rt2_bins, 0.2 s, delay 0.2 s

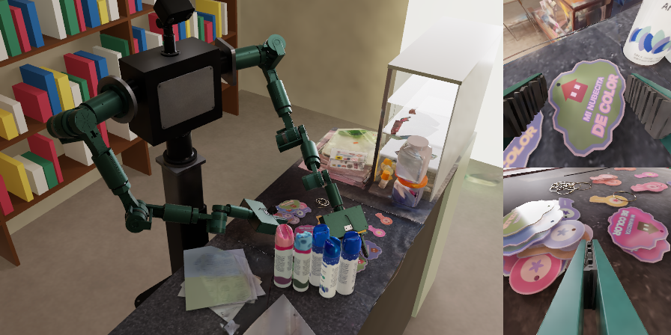R 419 144 28, 26 82 -51, 95 -30 0, 0. L 728 181 42, 72 -26 -64, -36 -93 -3, 73. Base. Camera 1413 -944 1281, -60 56 -56, 68 73 0

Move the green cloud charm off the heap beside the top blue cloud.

0 127 129 129 128 128 128 255 128 128 128 128 128 128 30 128 128 128
